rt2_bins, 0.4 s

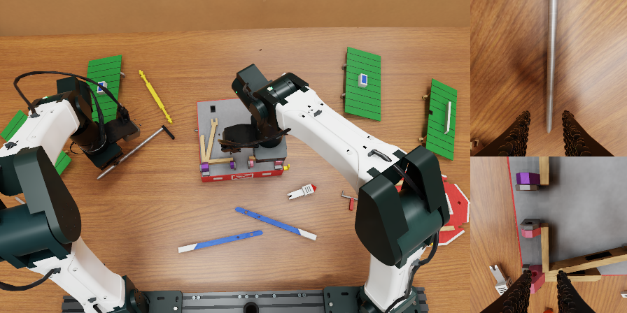R 336 -39 101, 2 2 -100, 100 7 2, 21. L 350 343 43, 0 0 -100, -75 -66 0, 29. Camera 67 33 789, 35 0 -94, -2 -100 0

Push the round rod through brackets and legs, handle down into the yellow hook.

0 128 128 128 128 128 128 199 130 128 117 128 128 127 178
